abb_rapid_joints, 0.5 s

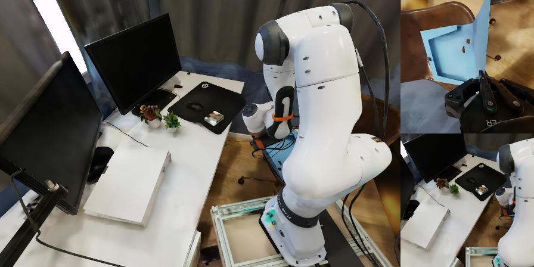R joints 9 39 -22 -136 -89 166 81, 399 -137 -66, 4 -46 -89, 0 89 -46, 3. Camera -159 353 733, 67 -13 -73, -20 -98 0
MoveAbsJ [9.5,38.8,-21.8,-135.7,-88.5,166.4,81.1], vmax, fine, tool0;
g_MoveTo 2.8;

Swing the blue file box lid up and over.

MoveAbsJ [0.0,36.1,-22.2,-136.8,-78.9,175.0,61.1], vmax, fine, tool0;
g_MoveTo 0.0;
